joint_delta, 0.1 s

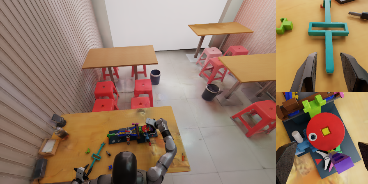R joints -87 -61 76 36 48 21 65, 372 -156 127, 22 53 -82, 94 -35 3, 82. L joints 21 83 -63 23 -102 -72 -47, 137 328 32, 82 -37 -43, -41 -91 0, 31. Camera -74 -67 1085, 67 -2 -74, -6 -100 -3

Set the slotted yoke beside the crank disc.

R500500500500500500500501 L447488482505554530557494
